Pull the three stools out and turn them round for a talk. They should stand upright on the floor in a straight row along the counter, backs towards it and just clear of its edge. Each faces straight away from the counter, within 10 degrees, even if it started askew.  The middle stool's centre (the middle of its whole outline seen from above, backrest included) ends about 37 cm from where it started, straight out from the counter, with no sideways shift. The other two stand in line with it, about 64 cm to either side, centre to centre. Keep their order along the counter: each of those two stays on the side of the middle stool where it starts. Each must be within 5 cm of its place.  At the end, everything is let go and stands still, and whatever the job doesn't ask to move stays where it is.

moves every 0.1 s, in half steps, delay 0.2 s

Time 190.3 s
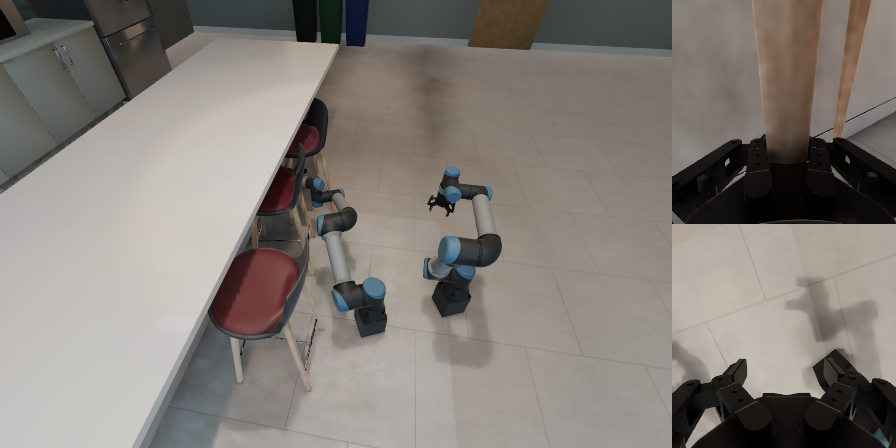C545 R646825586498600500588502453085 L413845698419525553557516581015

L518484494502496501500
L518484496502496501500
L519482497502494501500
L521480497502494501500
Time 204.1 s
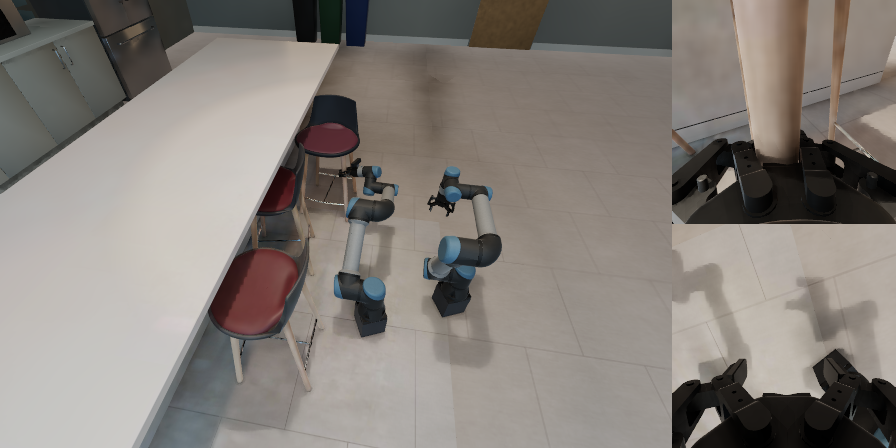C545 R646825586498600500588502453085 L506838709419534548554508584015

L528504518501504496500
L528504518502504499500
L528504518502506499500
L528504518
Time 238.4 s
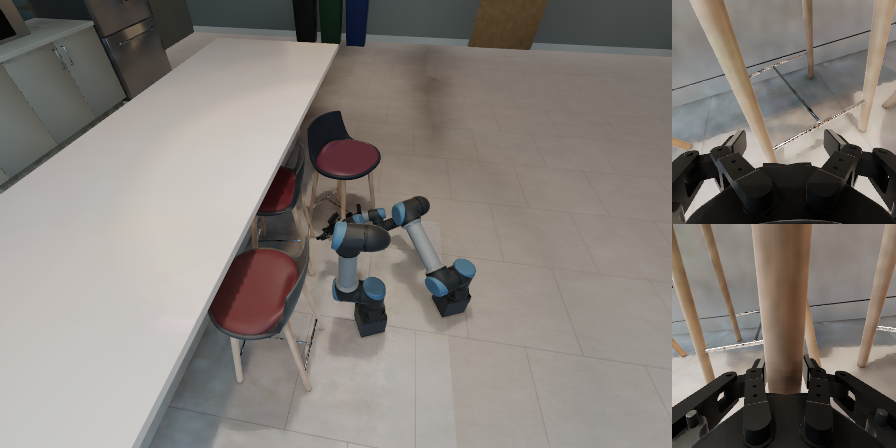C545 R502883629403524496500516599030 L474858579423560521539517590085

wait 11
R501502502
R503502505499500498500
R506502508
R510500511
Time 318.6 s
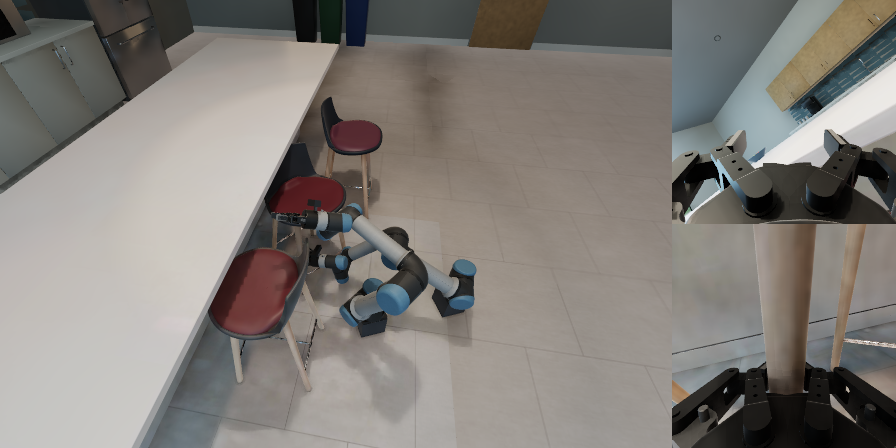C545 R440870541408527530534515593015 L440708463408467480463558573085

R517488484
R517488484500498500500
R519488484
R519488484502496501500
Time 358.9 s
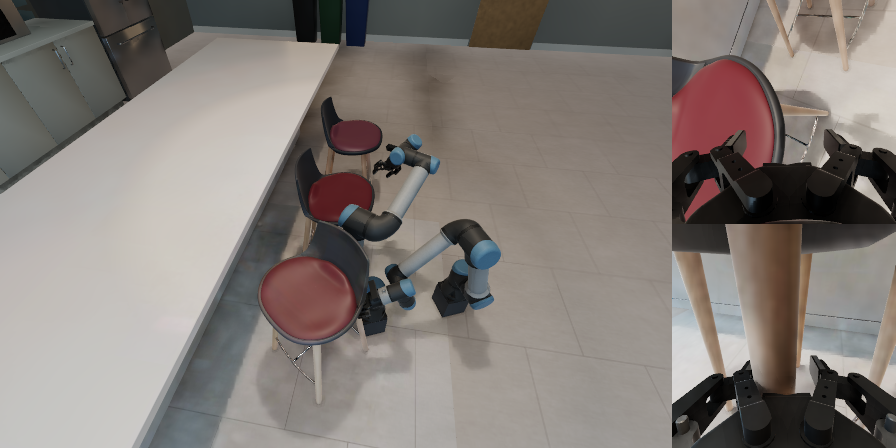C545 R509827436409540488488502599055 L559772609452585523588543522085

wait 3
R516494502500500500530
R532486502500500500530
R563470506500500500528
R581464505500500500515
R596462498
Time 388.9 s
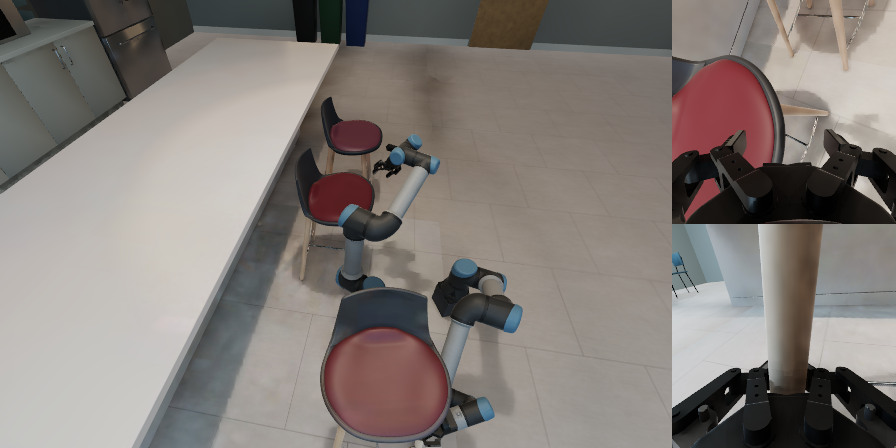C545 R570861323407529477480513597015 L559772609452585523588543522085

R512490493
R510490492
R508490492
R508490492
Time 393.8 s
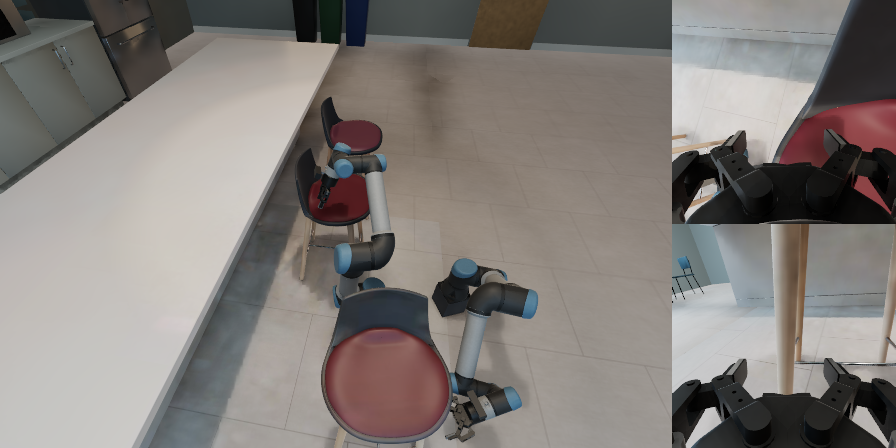C545 R595854329407528476479513597085 L476766540463589475488522597085

L452558378492438500500
L461568380490438499500
L466574379488436499500
L478584380486438496500
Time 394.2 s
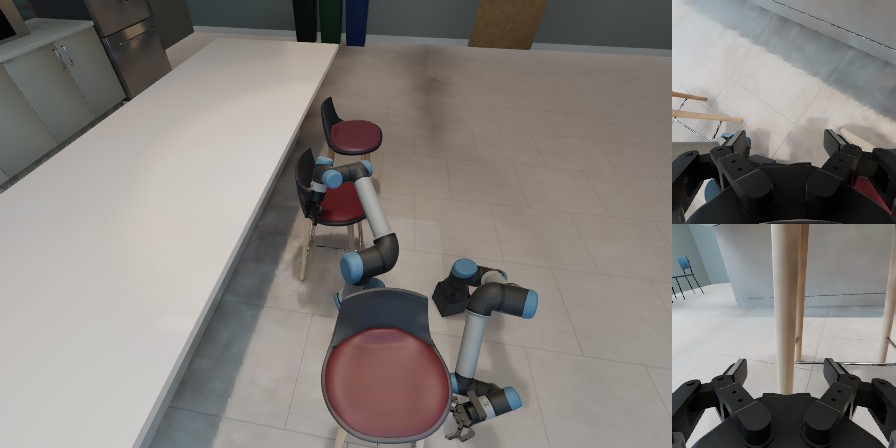C545 R595854329407528476479513597085 L467776518476588459451526583085

L481588383485438496500
L493596384485440494500
L499600386485438494500
L513604388485440494500
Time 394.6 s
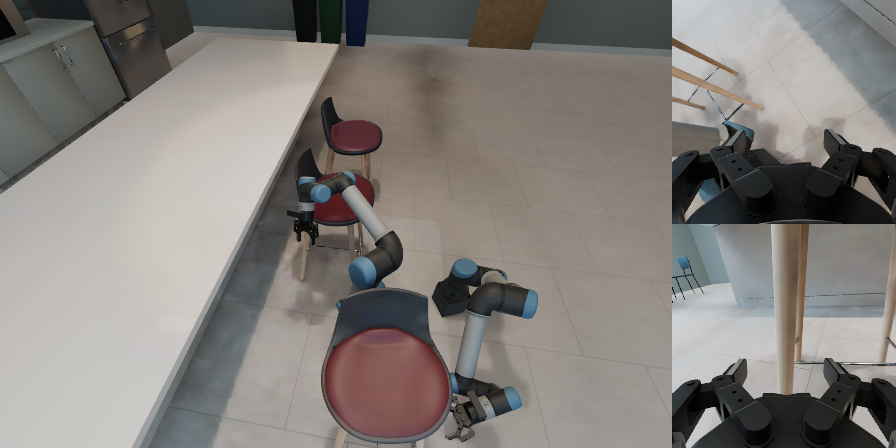C545 R595854329407528476479513597085 L462791496497584445424534555085

L519606389483440493500
L532608395483444493500
L539610399483444493500
L550610406483446493500
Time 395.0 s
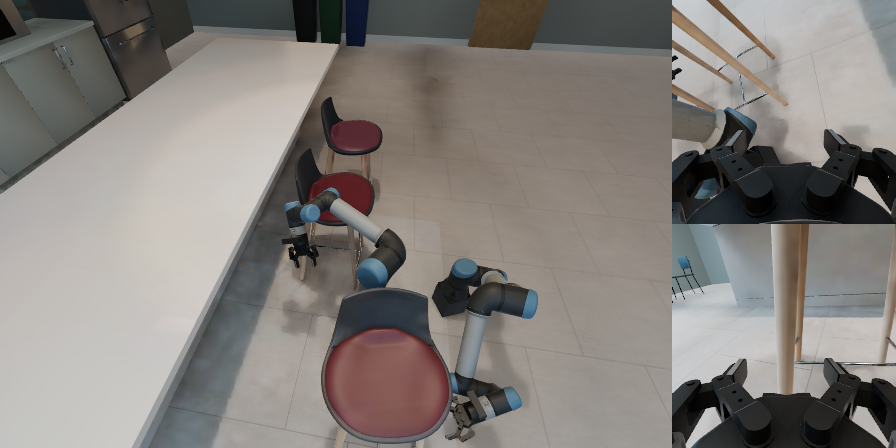C545 R595854329407528476479513597085 L465810475522578441411541520085

L556610407481446493500
L564610413481448493500
L569608417483450495500
L578608423483450495500
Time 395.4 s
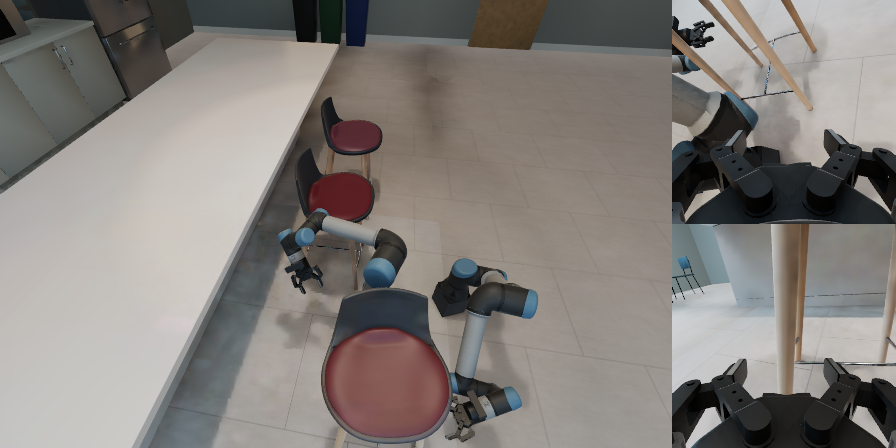C545 R595854329407528476479513597085 L474831458545570444412545484085

L581606428480450497500
L588606434480450497500
L593604438480452499500
L600602442478454498500
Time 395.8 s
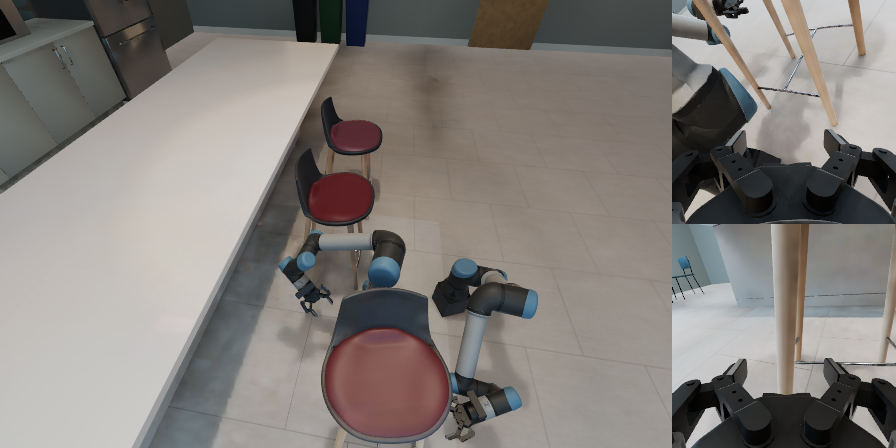C545 R595854329407528476479513597085 L488850444563562454423543452085

L604600445475454500500
L609594446475456500500
L614588445473456499500
L621576443472462497500
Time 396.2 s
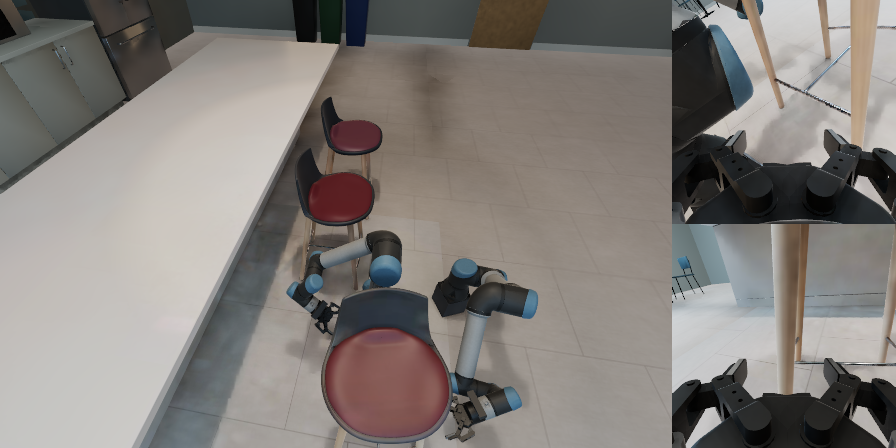C545 R595854329407528476479513597085 L506869433575556466442534426085

L625566442471464492500
L632546438470474488500
L635530436472480482500
L636508430476490475500
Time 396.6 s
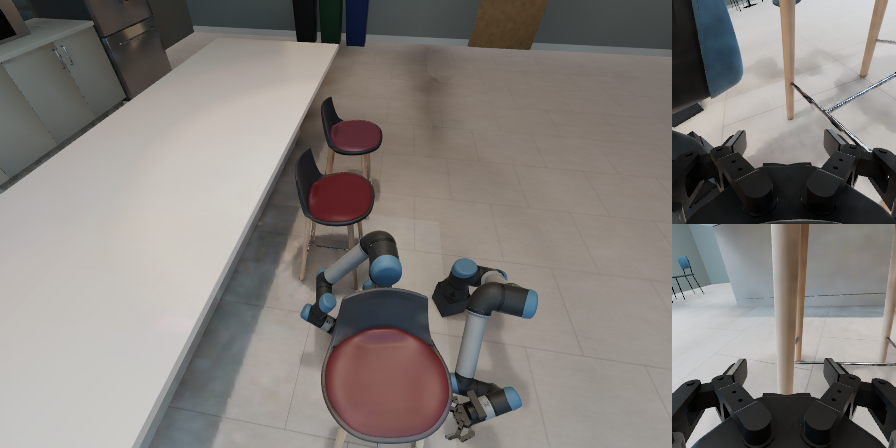C545 R595854329407528476479513597085 L528883423584549476462520410085

L637494428481496470500
L616482435489504470500
L599476445495508472500
L566478460500508477500
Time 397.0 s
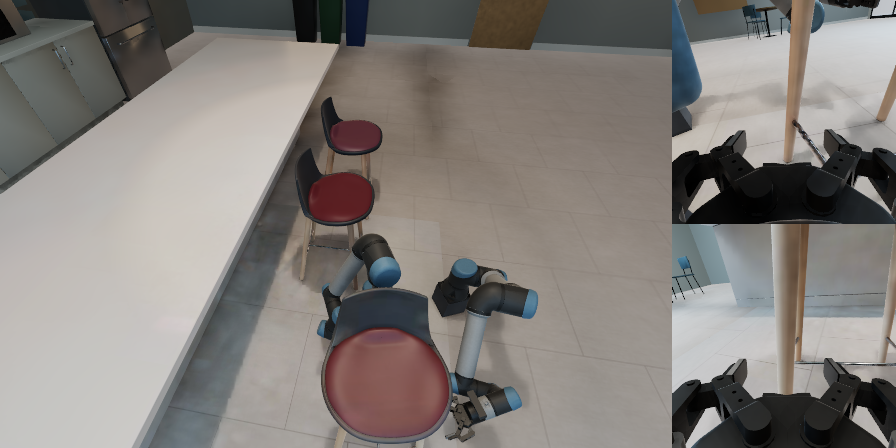C545 R595854329407528476479513597085 L552884410591532475470512405085

L551480470501506482500
L524490486501502490500
L514496495
hold
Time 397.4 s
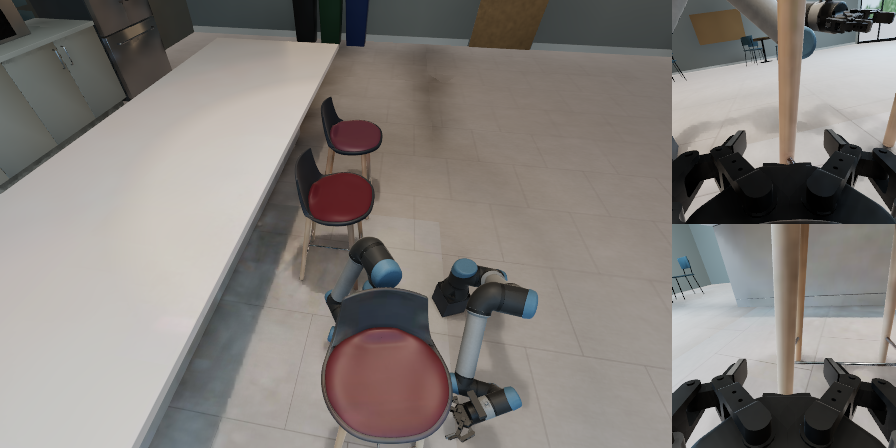C545 R595854329407528476479513597085 L564880403594519470467515407085

hold
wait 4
L516500494
L531502485502502501500
L554506477
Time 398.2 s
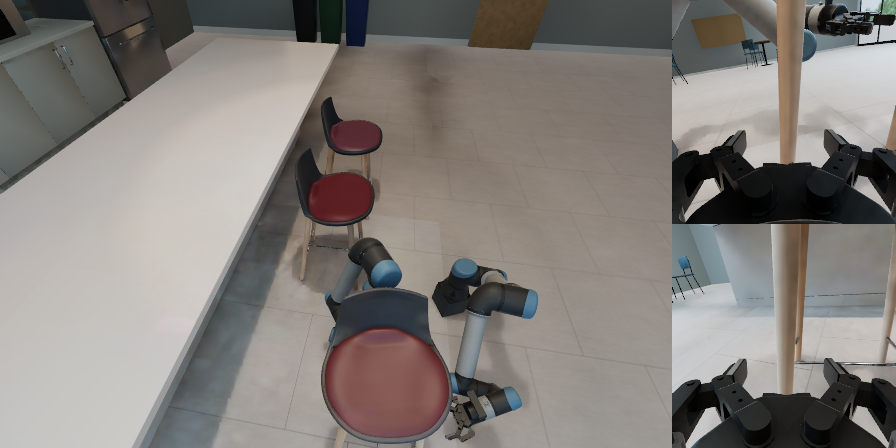C545 R595854329407528476479513597085 L565880402594518470468515407085

L563508473
L567510474500502500500
L562510477
L548510482500502500485
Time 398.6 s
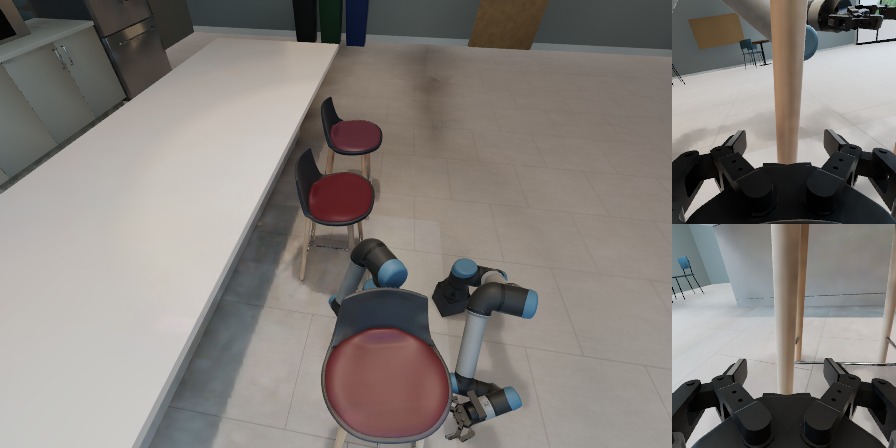C545 R595854329407528476479513597085 L575881398594518470467516407085

L538506487500500500485
L525504492500500500471
L518502494500500500485
L507502498500500500460
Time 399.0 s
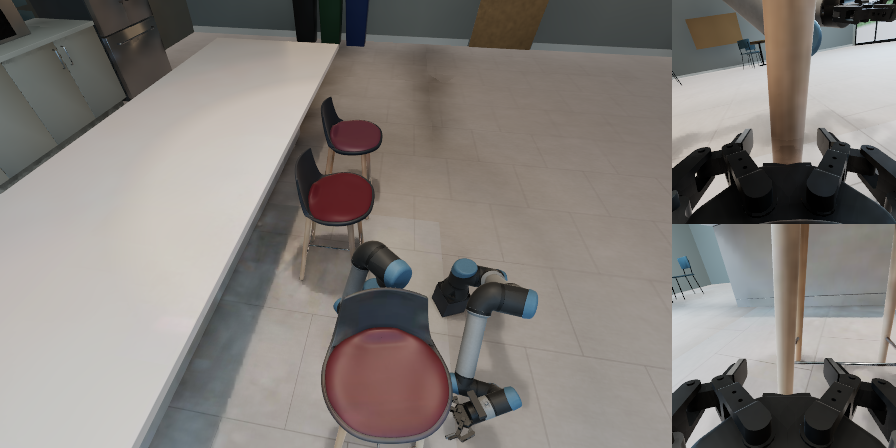C545 R595854329407528476479513597085 L584883395593518469466516407070

L502502499500500500460
L500502500500500500461
L498500499500500500476
L500500500500500500490
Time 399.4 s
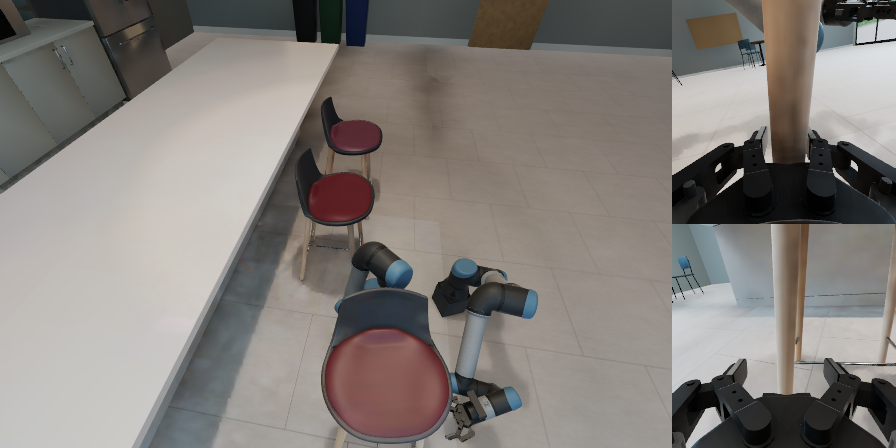C545 R595854329407528476479513597085 L585883394593518469466516407032

hold
hold
hold
hold
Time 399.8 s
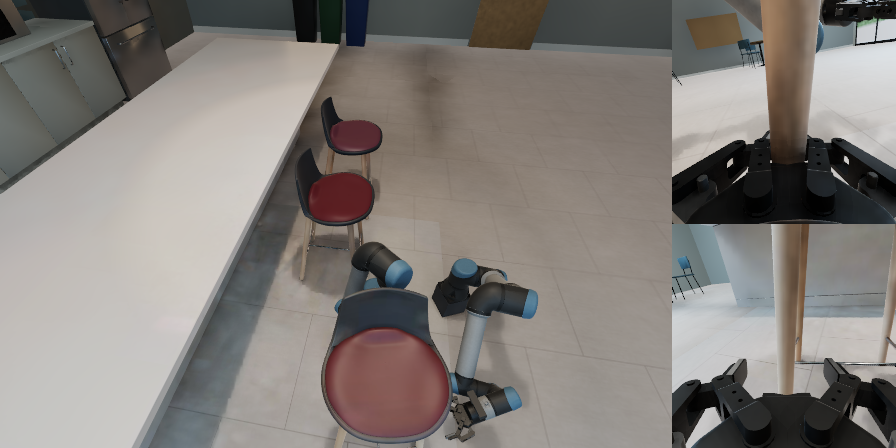C545 R595854329407528476479513597085 L585883394593518469466516407015

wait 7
L496500501
L491498502
L487496503
L485496502
L483498502
L481498501499502502500
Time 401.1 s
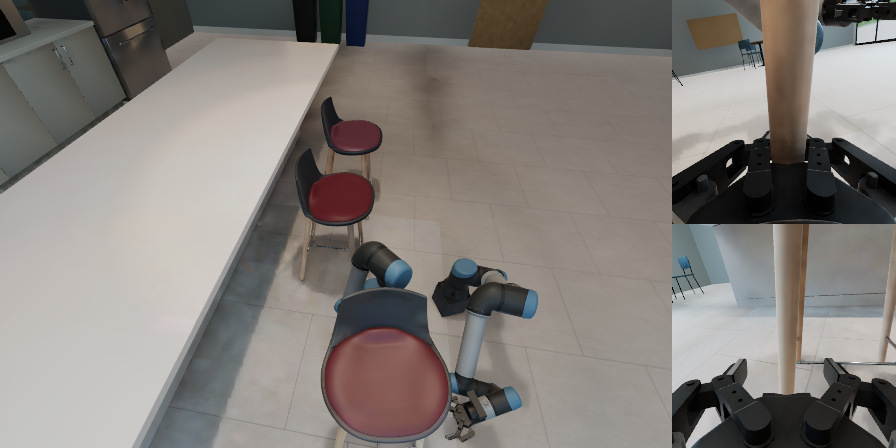C545 R595854329407528476479513597085 L584883395593518469466516407015

L477496502
L474496504499504502500
L472496505
L470498504499504502500
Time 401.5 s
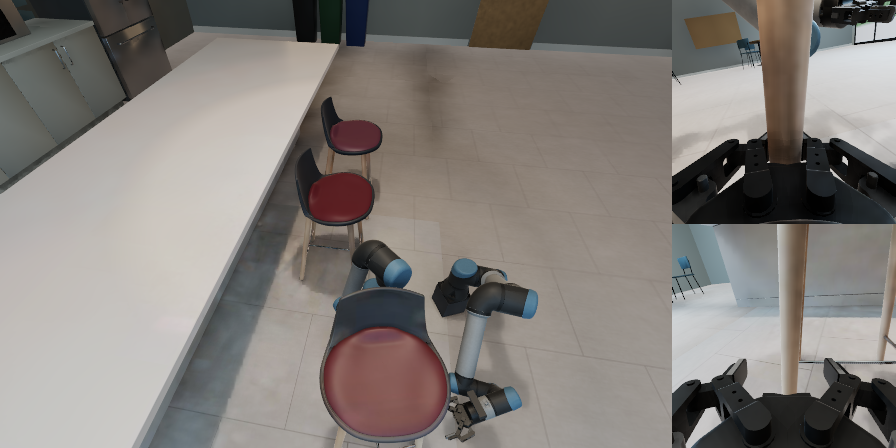C545 R595854329407528476479513597085 L581882396593518468465516408015

L468498504
L468500502499506502500
L467498502499506502500
L467498502499506504500
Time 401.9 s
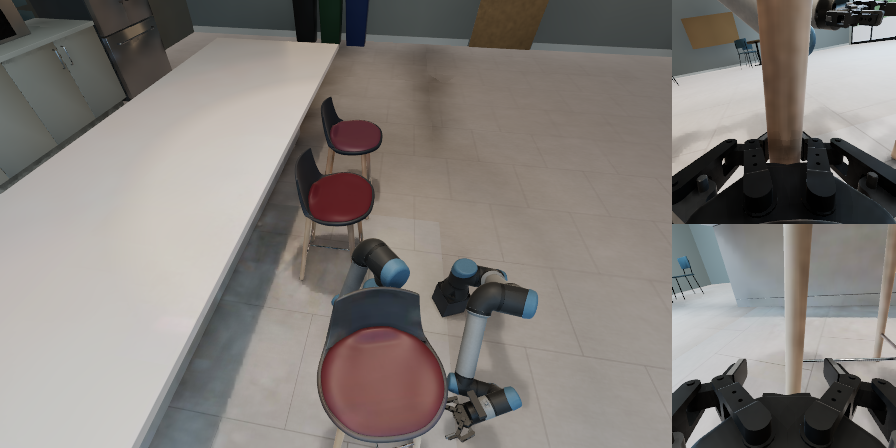C545 R595854329407528476479513597085 L576882397592519467464516408015

L466498503499504504500
L466498503499506504500
L464498503501506502500
L465498501501506502500
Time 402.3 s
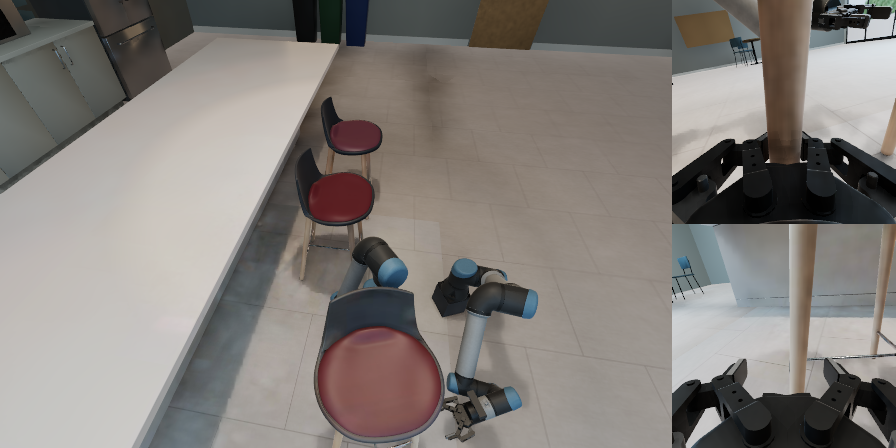C545 R595854329407528476479513597085 L571882398591520464461516409015

L465498501
L465498501499506504500
L464498503499506504500
L464498503499508504500
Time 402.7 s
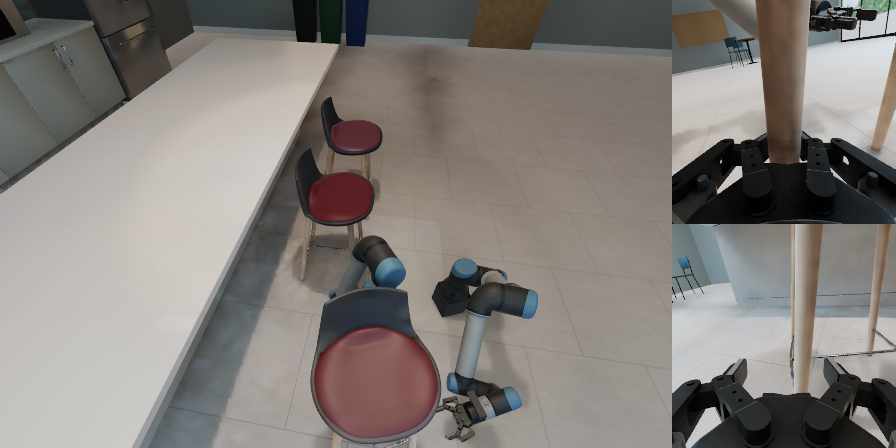C545 R595854329407528476479513597085 L566881399590521462458517411015

L464498503499508502500
L464498503499508502500
L464500503501508504500
L464500503501506504500
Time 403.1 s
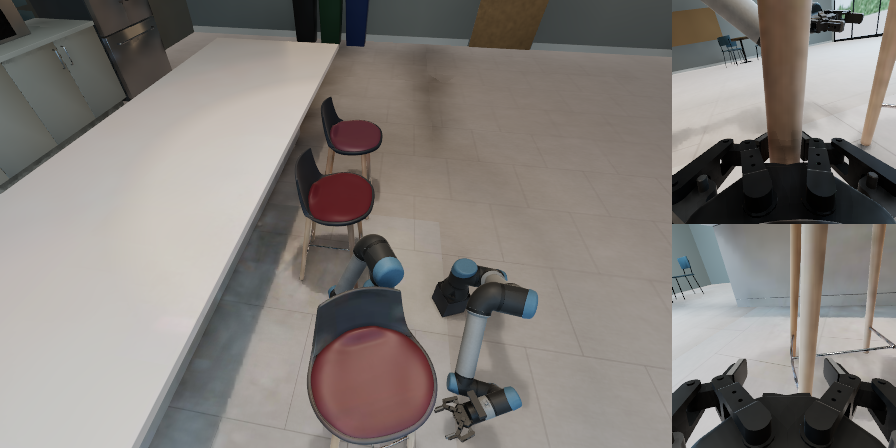C545 R595854329407528476479513597085 L560881400588522458455516412015

L462500502501508504500
L462498502499508504500
L462500502499508504500
L464498503499508504500
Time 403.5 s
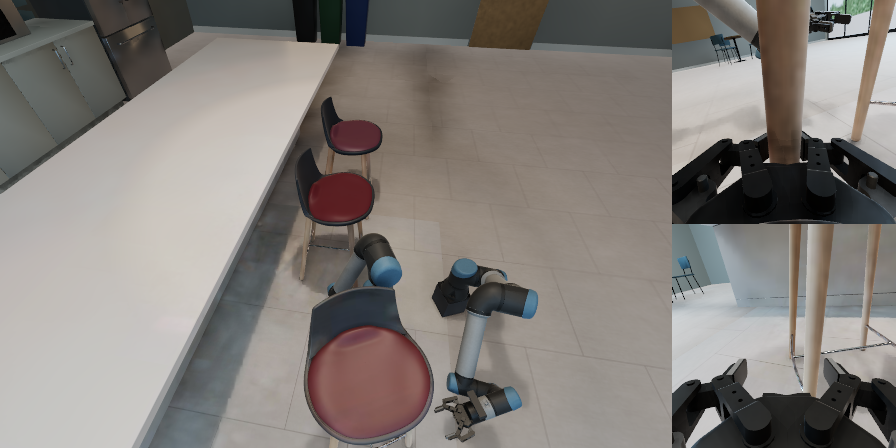C545 R595854329407528476479513597085 L554881401586524455451517414015

L462498502499508502500
L451498504501510504500
L445498506501512504500
L465498505501508504500
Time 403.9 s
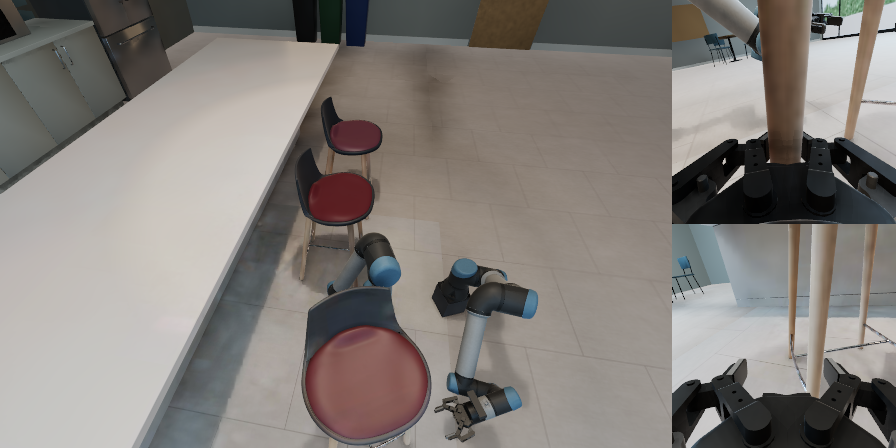C545 R595854329407528476479513597085 L549880402584525452447516416015

L464496505499508504500
L464496505499508504500
L462498504499510504500
L464498505501510502500
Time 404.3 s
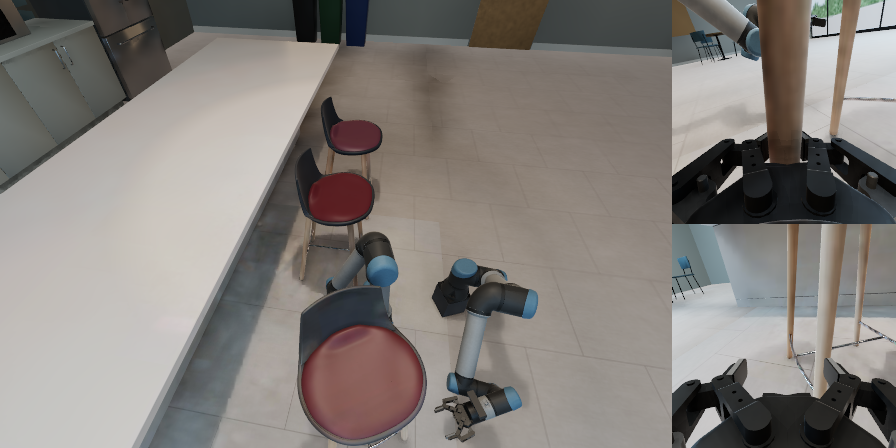C545 R595854329407528476479513597085 L543880403581527448443515419015

L475498502499506502500
L477498502499504502500
L475498502499506504500
L472496503501508504500
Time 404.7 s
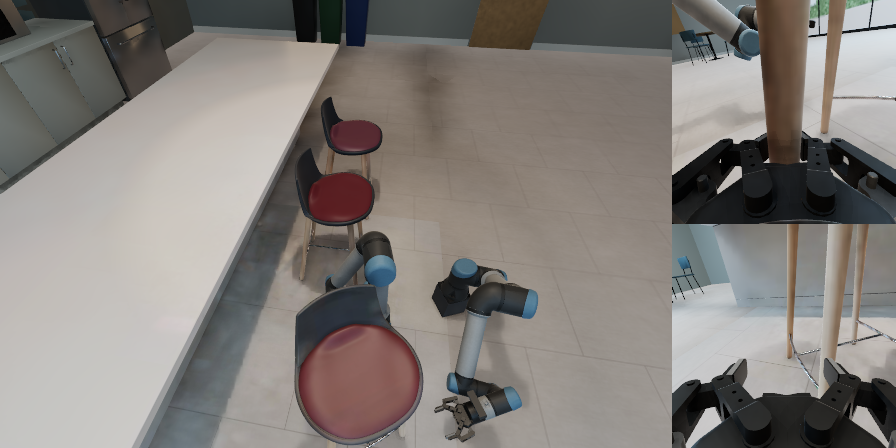C545 R595854329407528476479513597085 L538880404578528444439515422015

L474496504501506502500
L477498502499506502500
L477498502
L479500501499506502500
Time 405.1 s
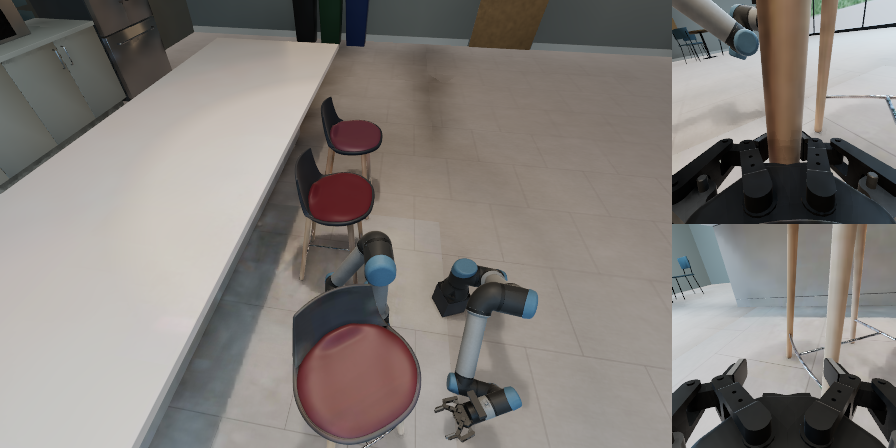C545 R595854329407528476479513597085 L534879405576529442436515424015

L481498503
L481498501499504502500
L481496501499504502500
L483498502
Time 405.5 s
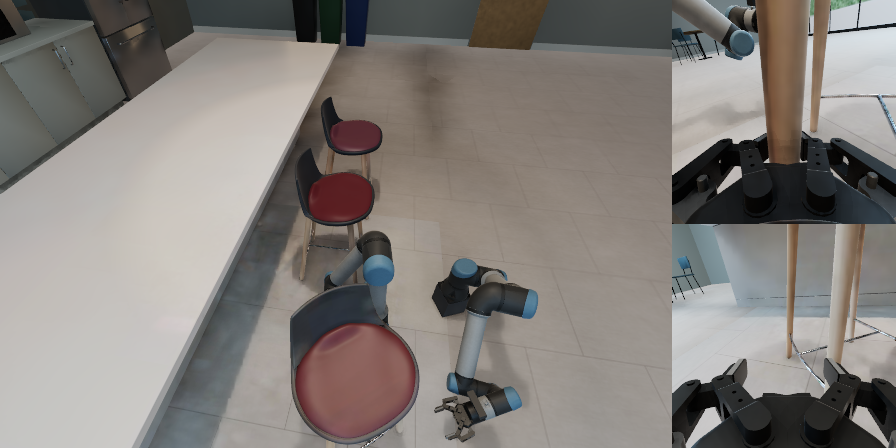C545 R595854329407528476479513597085 L531879405574529440435514426015

L483496502499504502500
L485496500
L488498499
L489500501499504502500
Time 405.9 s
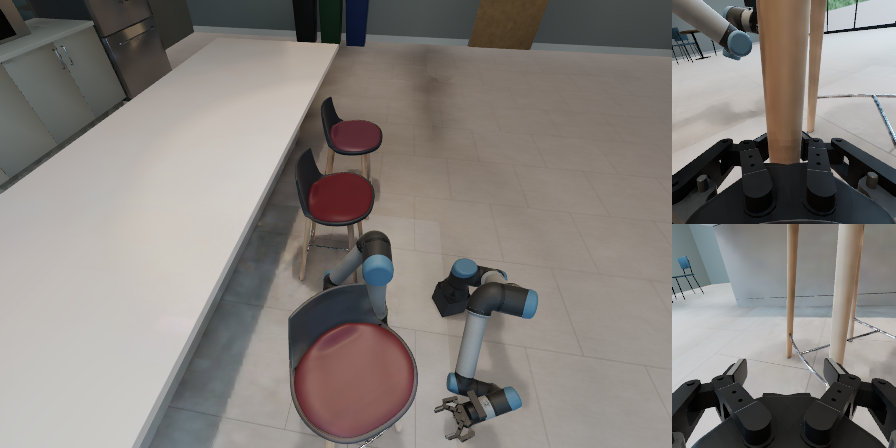C545 R595854329407528476479513597085 L529879406573529439433514427015

L489498501
L487496501
L490496499
L490498499
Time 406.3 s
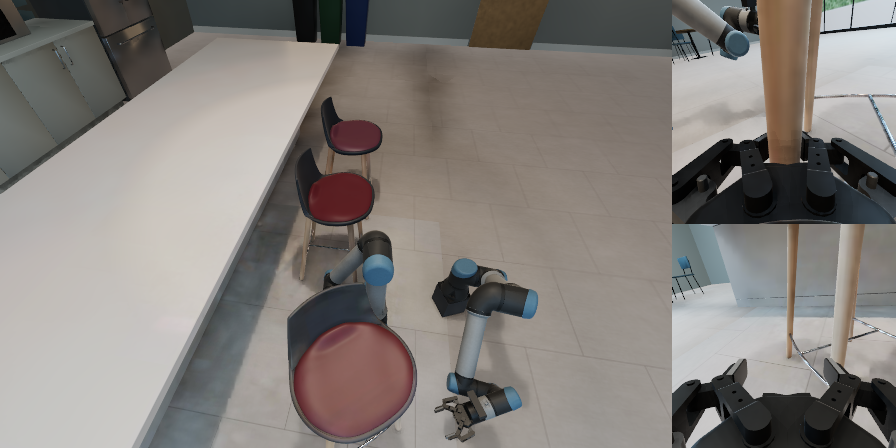C545 R595854329407528476479513597085 L528878406572530438432514428015

L492500500499502502500
L489500501
L489498501499504502500
L489498501
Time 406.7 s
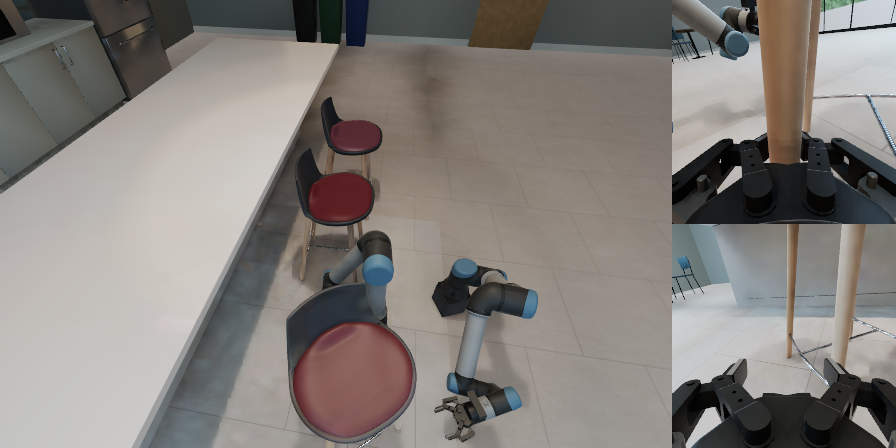C545 R595854329407528476479513597085 L527878406572530437432513428015

L490498499
L492498500
L491500502
L491500502499502502500
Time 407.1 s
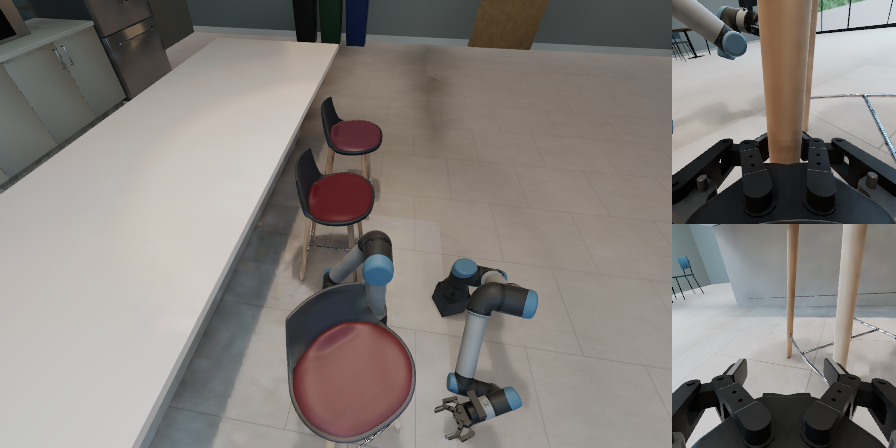C545 R595854329407528476479513597085 L526878406571530437431513429015

L492498500
L492498500
L494498498
L496500499
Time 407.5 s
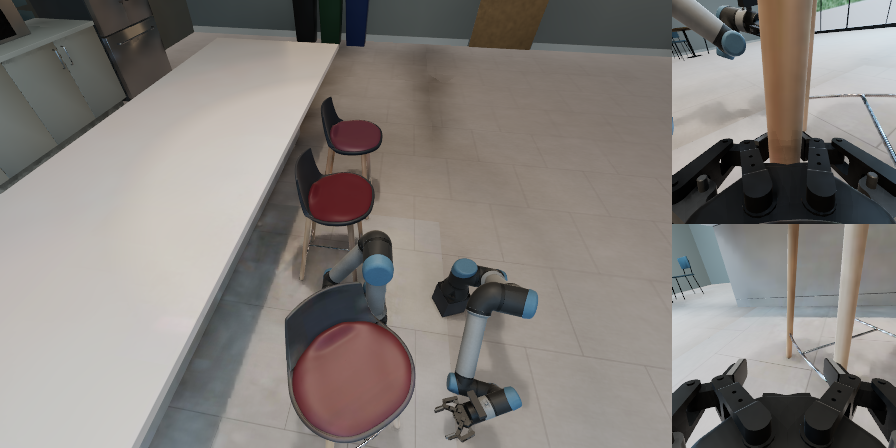C545 R595854329407528476479513597085 L525878407571531436431513429015

L496498499
L500500500
hold
hold
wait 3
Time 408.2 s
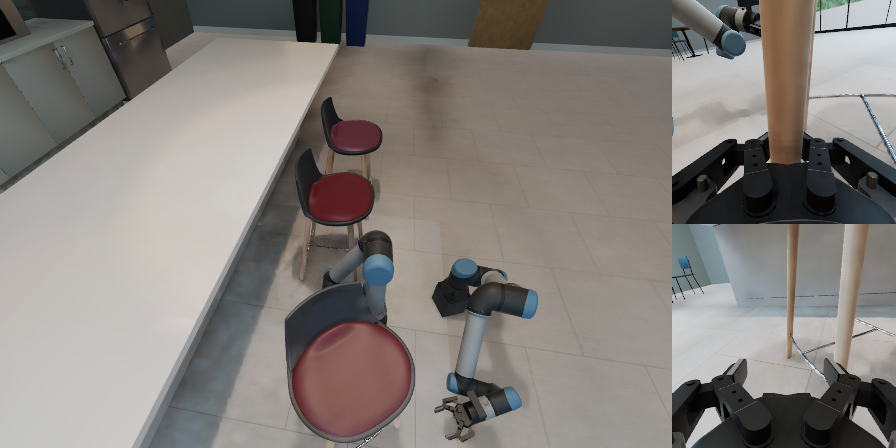C545 R595854329407528476479513597085 L525878407571531436430513429015

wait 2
L496500501
L494500500
L489498501
L485498500501502502500
L481498501501504502500
L479500503501506502500
L474498504499506502500
L472498503499506502500
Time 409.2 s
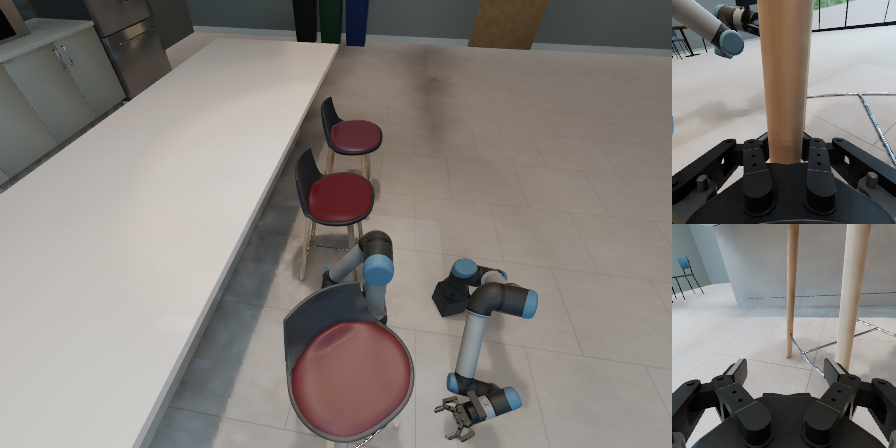C545 R595854329407528476479513597085 L523878407570532436430513430015

L468498504499508504500
L465498505499510504500
L463498507499510504500
L463498507499508504500
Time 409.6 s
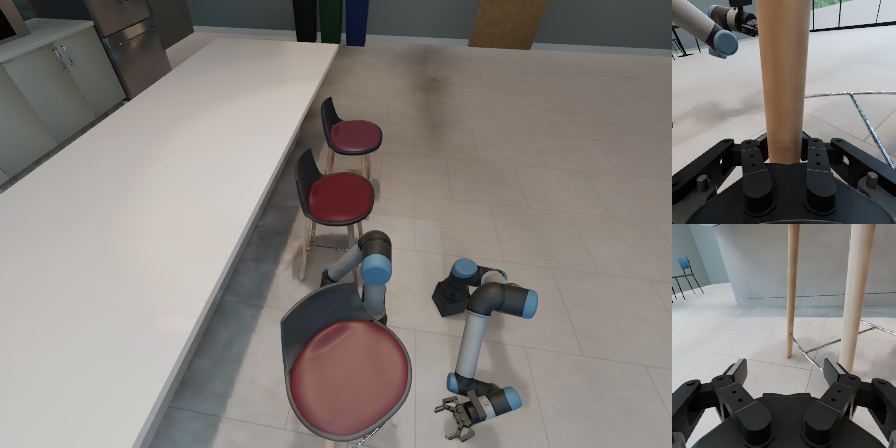C545 R595854329407528476479513597085 L519877408567532433427512433015

L472498505499506502500
L472496505501506502500
L467496506501508504500
L472498505499506504500
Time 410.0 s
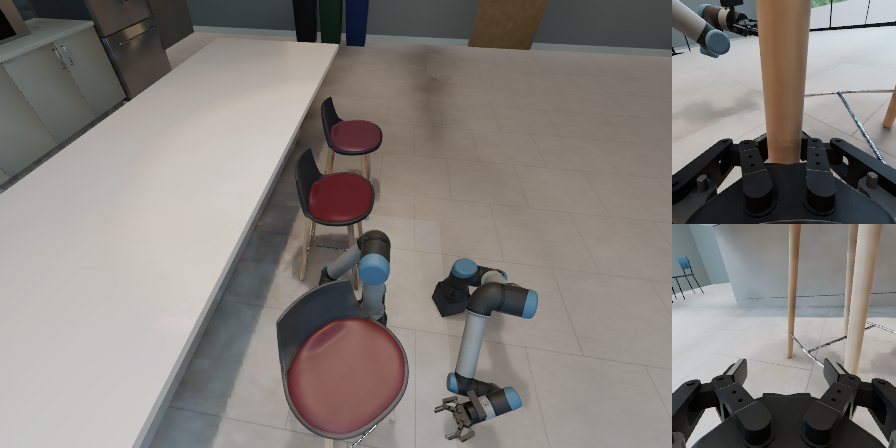C545 R595854329407528476479513597085 L514877409564533430424511436015

L472500505499506504500
L469498506499506502500
L471496507499506502500
L471498507499506502500
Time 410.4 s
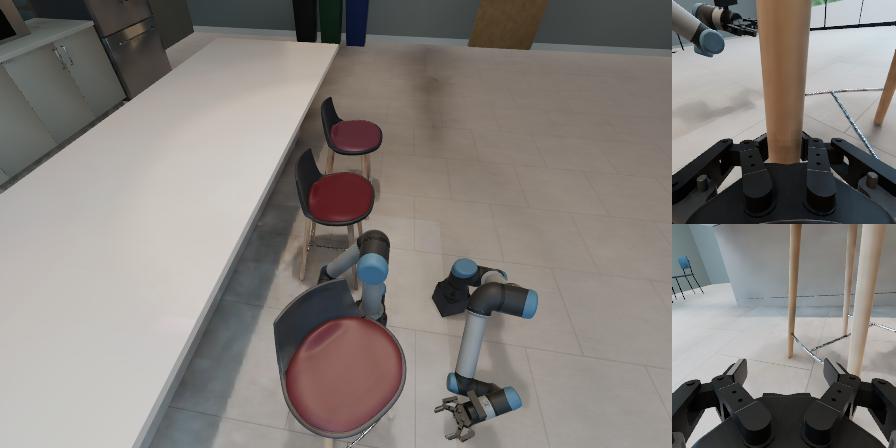C545 R595854329407528476479513597085 L510877410561534428422510439015

L471500509499506504500
L471500509499506504500
L471498509499506504500
L468498510499506502500
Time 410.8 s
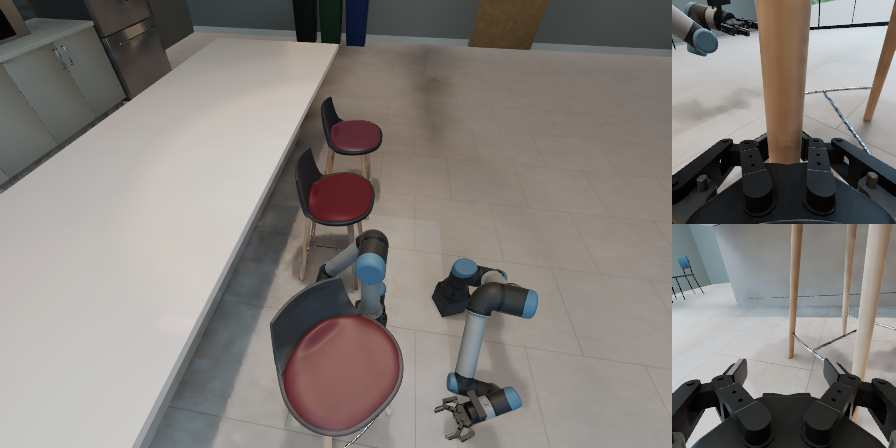C545 R595854329407528476479513597085 L506876411558534426420509441015

L471498509499506502500
L473498509499506502500
L470498511501506502500
L470498511501506502500
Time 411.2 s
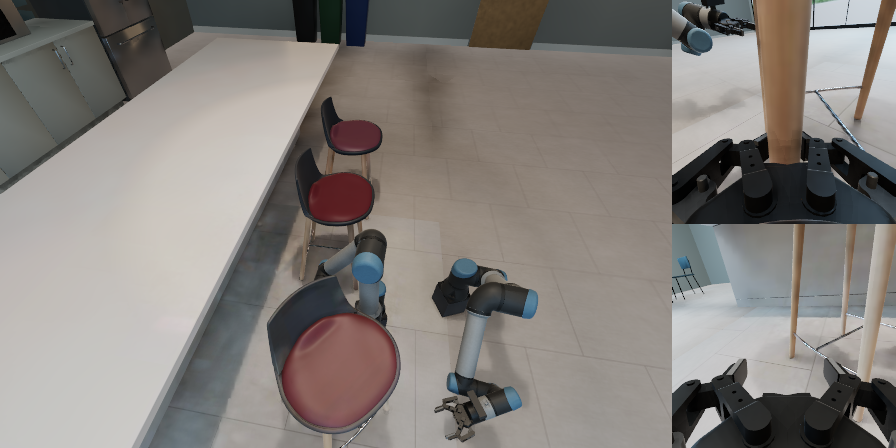C545 R595854329407528476479513597085 L502876413556535424418508444015

L470498511499506502500
L468498510499506504500
L470496511
L470496511499504504500
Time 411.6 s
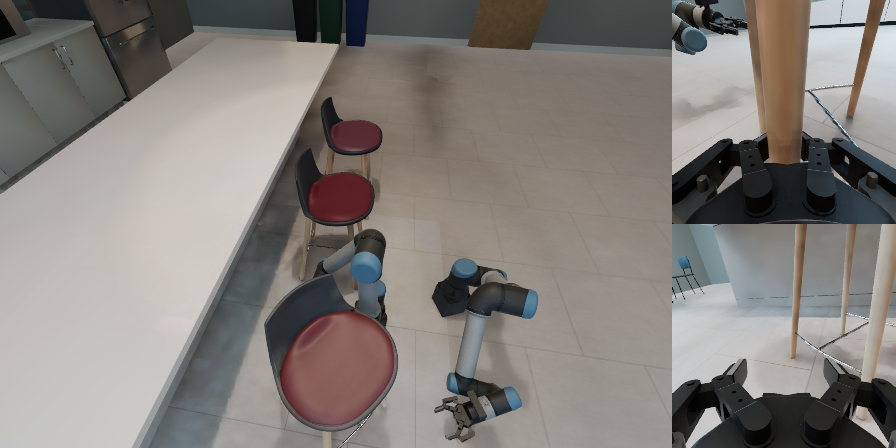C545 R595854329407528476479513597085 L497876415552536423416508446015

L468498510499506502500
L470498511499506502500
L470498511499506502500
L468498512499506504500
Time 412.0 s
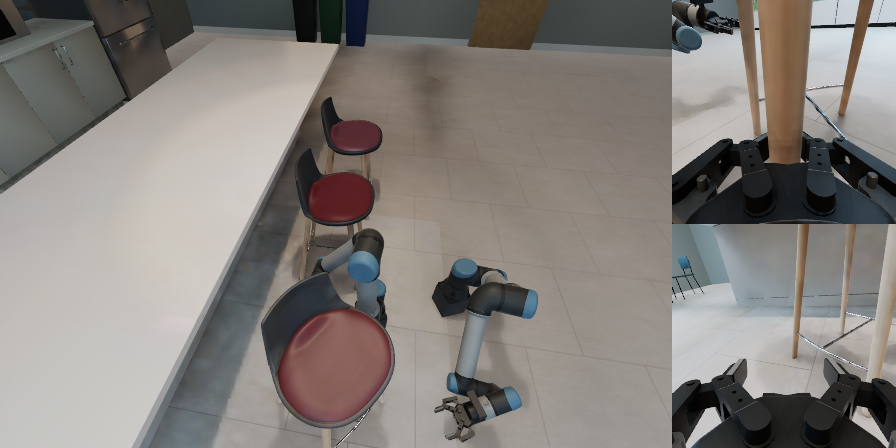C545 R595854329407528476479513597085 L493875417550536422415507448015

L470500511
L462500513499506504500
L447498519499508504500
L471496509
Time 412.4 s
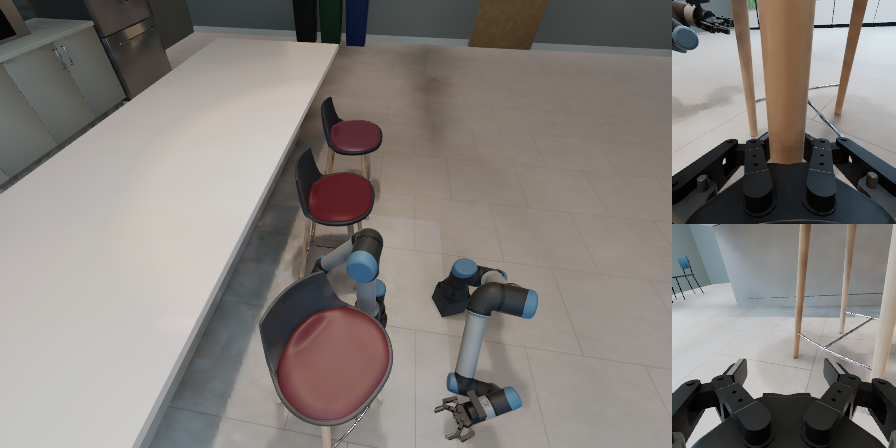C545 R595854329407528476479513597085 L490875418548536420414506450015

L471496509499506502500
L469496508499506502500
L469496508499506502500
L468496510499504502500
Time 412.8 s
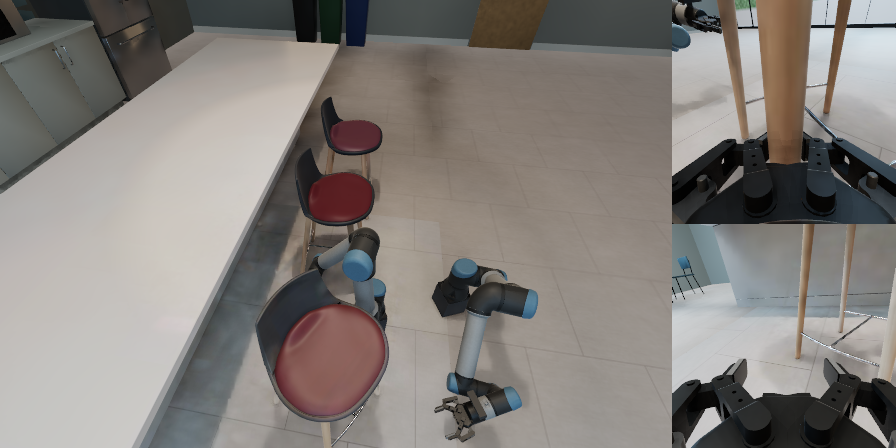C545 R595854329407528476479513597085 L484875420545537419412505453015

L466496510499506504500
L467496508499506504500
L467496508499506502500
L465498507499506502500
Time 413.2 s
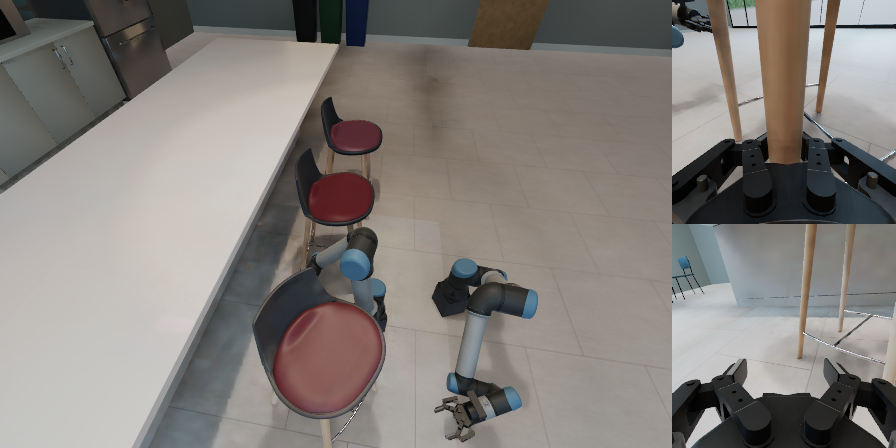C545 R595854329407528476479513597085 L479874421543537418411503455015

L467498508499506502500
L467500508499506504500
L465498507499506504500
L465496507499506504500
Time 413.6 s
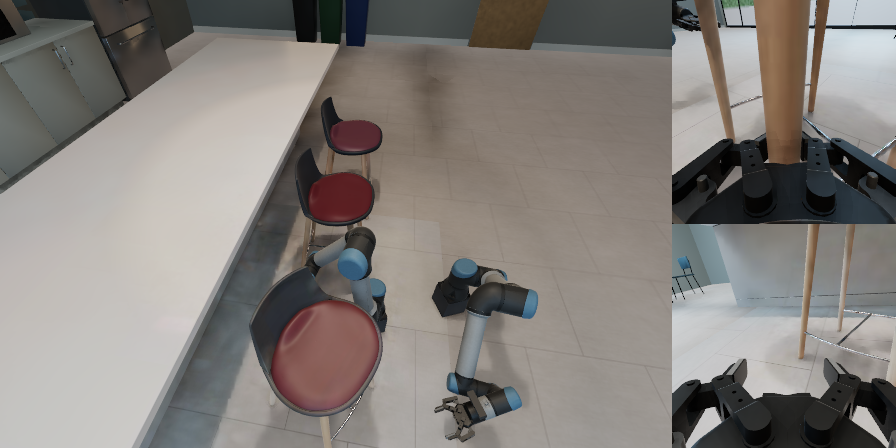C545 R595854329407528476479513597085 L474874422540537416409503458015

L465496507499506502500
L465500507499508502500
L465502507499508502500
L465498505499508504500
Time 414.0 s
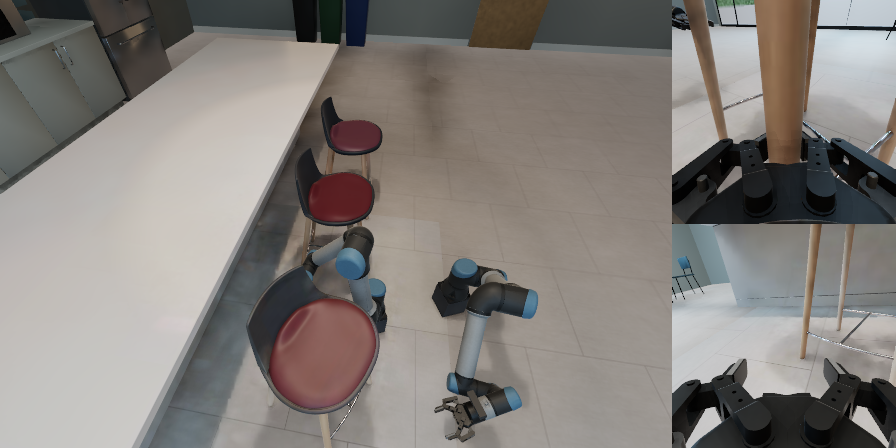C545 R595854329407528476479513597085 L469874423537537415408501460015

L463496507499508504500
L465496505499508504500
L465498505498508501500
L468496504498506501500
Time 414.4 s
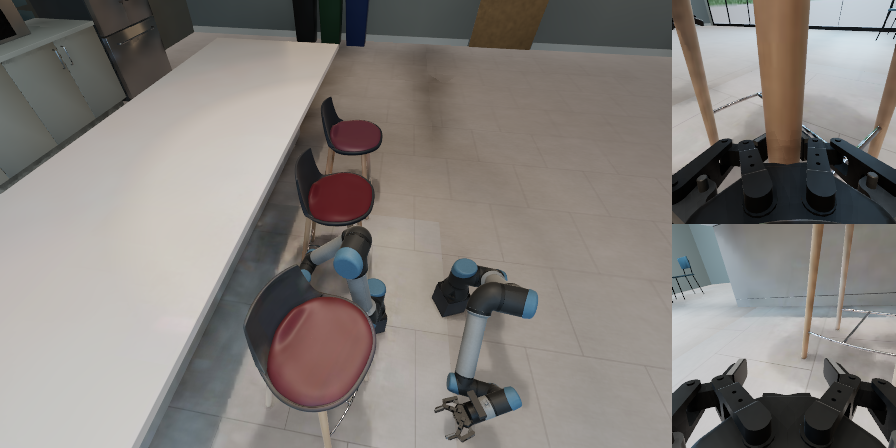C545 R595854329407528476479513597085 L464873424533538413407500464015

L468496504499508502500
L474496504499506504500
L475496502499506504500
L477494502499506504500
